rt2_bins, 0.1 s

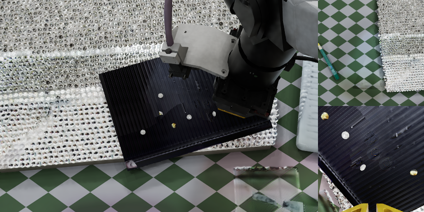R 279 -78 81, 0 13 -99, 95 -30 -3, 5. L 267 278 318, 46 2 -89, 2 -100 -1, 94. Camera 8 5 718, 38 1 -93, 0 -100 -1

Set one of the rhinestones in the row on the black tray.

0 128 135 128 128 128 136 251 128 128 128 128 128 128 0
